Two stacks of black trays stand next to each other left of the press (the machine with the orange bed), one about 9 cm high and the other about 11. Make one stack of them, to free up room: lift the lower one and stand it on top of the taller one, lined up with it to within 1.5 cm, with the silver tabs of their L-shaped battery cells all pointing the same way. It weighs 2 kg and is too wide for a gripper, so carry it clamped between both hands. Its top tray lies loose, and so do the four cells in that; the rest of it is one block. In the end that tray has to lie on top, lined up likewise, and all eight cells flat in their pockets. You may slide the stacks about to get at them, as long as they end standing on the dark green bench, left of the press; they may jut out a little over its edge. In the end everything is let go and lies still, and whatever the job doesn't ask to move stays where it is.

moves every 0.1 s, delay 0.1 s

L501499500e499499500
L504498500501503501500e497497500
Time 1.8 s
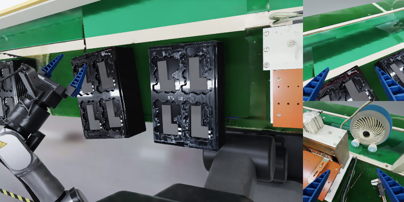C622 R562634240466561572590498544101e553603135 L355633254525558577595500469101e363608146

L508495501501506502500e494494500
L512494501501509503500e490490500
L517492500502512504500e488487500
L521491498502514504500e486484499
L525490497502516504500e484481500
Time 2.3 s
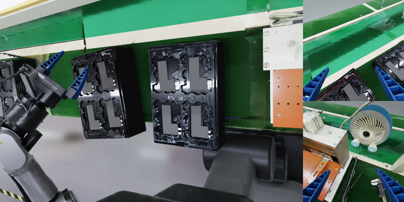C622 R562634240466561572590498544101e553603135 L361630255534557575589505455101e359604146

L528490495502518504500e483478501
L531490493502519504500e482474502
L534491490502521504500e481471503
L536492487502522503500e481468505
L536492484501522501500e482466507
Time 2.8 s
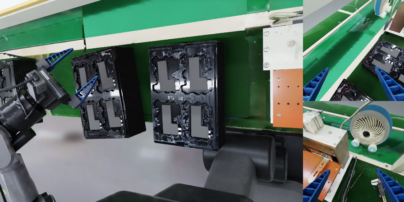C622 R562634240466561572590498544101e553603135 L378624252555557561567514427101e350591147

L536493481500522500500e483464509
L535493479500521500500e484462512
L534494477499520499500e487460514
L534495476498519497500e489458517
L531496477498517496500e491458520
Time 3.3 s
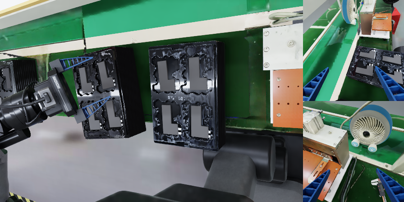C622 R562634240466561572590498544101e553603135 L399618241577554534530516406101e342569155

L528497478497515496500e494458523
L526498479496512496500e497459526
L523500482495510496500e501460528
L520503484494508497500e504462532
L516505488495505498500e508463533
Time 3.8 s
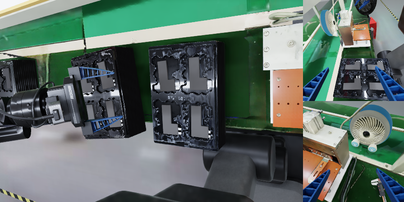C622 R562634240466561572590498544101e553603135 L411616233586549515511510401101e340550167

L513509490495503499500e511466534
L509514493494501501500e514470536
L506517496494500503500e517472538
L501520497495499505500e520475538
L498524497496498507500e521480537
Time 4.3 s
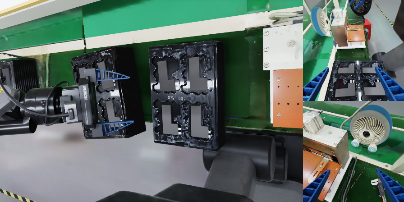C622 R562634240466561572590498544101e553603135 L417621230586550509508503400101e346534185

L494529497496498509500e523484536
L490530497496498510500e524488536
L486532496496498512500e526491534
L483532495497498513500e526493532
L480531494497499513500e526496530
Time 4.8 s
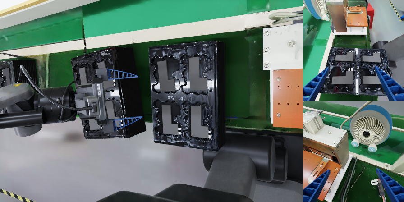C622 R562634240466561572590498544101e553603135 L412636230576564509511500401101e358527204

L478530493497500514500e525499527
L476527494498501514500e525500525
L476524493499502513500e524502522
L476522493499502513500e522503519
L478519492498501512500e520504516
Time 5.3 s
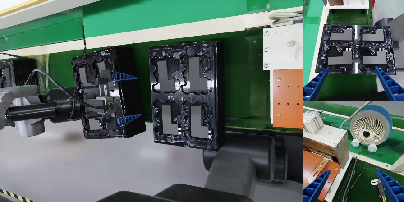C622 R562634240466561572590498544101e553603135 L400650228558581507510501400101e371527217

L480515493498502510500e517504514
L482512494499502509500e515504511
L484509496500502507500e512503509
L489507496499501505500e508503506
L494504498499500503500e505502503
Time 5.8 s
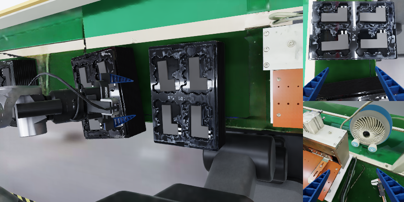C622 R562634240466561572590498544101e553603135 L392656225545589504506501400101e378528223

L497502499e502500501
hold
hold
hold
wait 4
R496500499500498500460 L501505501
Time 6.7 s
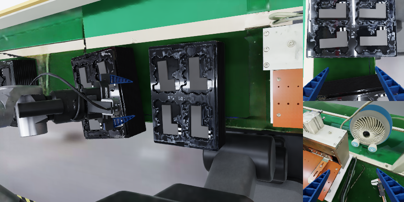C622 R562634240466561572590498544101e553602135 L390657225544590503506500400101e378530224

R491500499499497500460 L502511501
R489501499499496500460 L504514501
R489501498499496499460e507489495 L504514501e482510495
R489501498499496499460e508487494 L504514501500501500500e481510494
R489502497498496499470 L505514502
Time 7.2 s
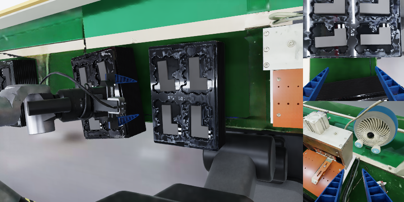C622 R558634239463561570587497549031e554601134 L391663225543590503506500400101e375533224

R490501498499496500486 L505513501
R488501498499495500500 L503513501
R486502497498495499500 L503514501
R485501497498494499500e508490498 L503515500e489514498
R486501497499494499500e509489498 L503514500e488514497
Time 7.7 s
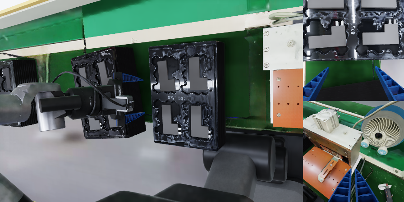C622 R552634238458563565583498556007e556599134 L392670225543590503506500400101e371540224

R487502496499494499500 L503514501
R486501497498495500500 L503514501
R486501497498495500500 L503514501
R491501498499496499500 L503508500
R491501498499496499500 L503507500
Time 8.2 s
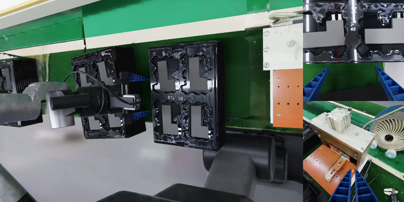C622 R545634237453565560578498563007e559595134 L392677225543590503506500400101e367547224

R487501497499494499500e507491500 L503509501
R485501496499493499500e509490501 L502511501
R485502495498494499500 L503510501
R485501496498494499500 L503510500e494511497
R485501496499493499500 L503511500e493511497
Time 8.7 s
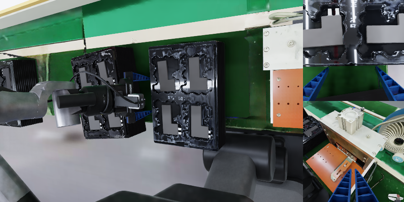C622 R539635235449567554571498570007e562593135 L393682225543590503506500400101e367551225

R491500497499496499500 L502507501
R490500497499496499500e506493502 L503503501
R487501496499494499500 L504502501
R485502495498493499500 L505502501
R485501495499493499500 L505502502
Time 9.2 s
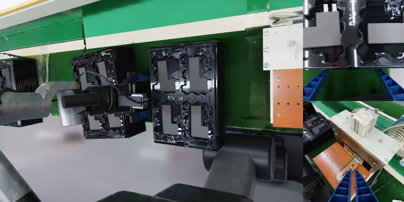C622 R532635233445569546563499578007e565590136 L394685225543590503506500400101e365554224

R486501496499493498500 L505502502
R487501496499494498500e509492506 L504502501
R487501496499493499500e510491506 L504501501
R486502494498493499500 L505499502501501499500
R486501494498493498500 L506498502e495500496
